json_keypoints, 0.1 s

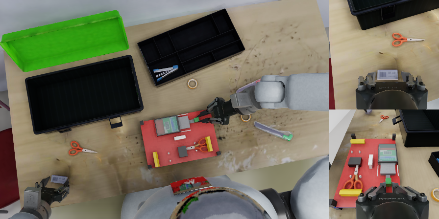R 295 -114 55, 2 68 -74, 100 -2 0, 14. L 201 394 26, 46 -16 -87, -33 -94 0, 64. Camera 95 49 1343, 20 -4 -98, -21 -98 0
{"right": {"points": [293.5, -195.1, 143.7, 278.5, -113.6, 55.4, 312.4, -114.3, 55.5]}, "left": {"points": [145.0, 413.8, 130.0, 186.9, 354.3, 25.8, 214.6, 434.1, 25.5]}}

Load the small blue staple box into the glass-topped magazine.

{"right": {"points": [292.4, -196.3, 141.6, 284.3, -115.7, 52.5, 304.3, -116.2, 52.5]}, "left": {"points": [143.9, 416.0, 124.4, 185.5, 356.2, 19.8, 213.2, 437.3, 19.6]}}
